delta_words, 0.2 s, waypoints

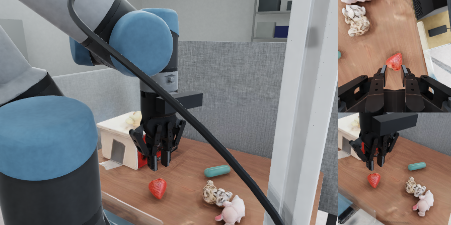R -22 263 503, -1 100 -1, -78 -1 -63, 25. Camera 354, 0 30 96, 100 0 0

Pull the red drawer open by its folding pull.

R right 2 up 2 away 8 ccw 1
